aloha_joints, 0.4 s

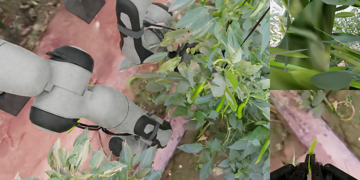R joints 14 86 6 -78 99 167 -139, 550 -69 4, 21 39 -90, 83 -56 -4, 7. L joints -27 34 8 -135 157 96 -156, 662 146 490, 99 4 11, 8 -91 -41, 9. Camera 566 -231 1431, -13 19 -97, 82 57 0
[-0.475, 0.596, 0.143, -2.357, 2.736, 1.673, -2.724, 0.10, 0.240, 1.509, 0.104, -1.354, 1.721, 2.909, -2.433, 0.08]

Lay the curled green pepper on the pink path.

[-0.463, 0.579, 0.154, -2.354, 2.766, 1.720, -2.732, 0.00, 0.245, 1.520, 0.100, -1.340, 1.721, 2.905, -2.423, 0.00]
